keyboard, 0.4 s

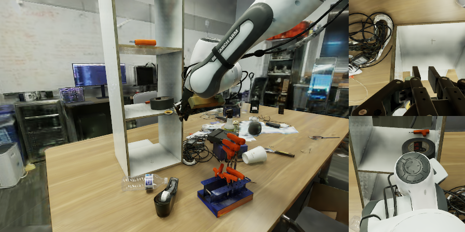R 40 212 726, -22 87 44, -90 0 -44, 19. Camera 519, 0 27 96, 100 1 0

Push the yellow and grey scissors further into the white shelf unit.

> a14 r3 w28
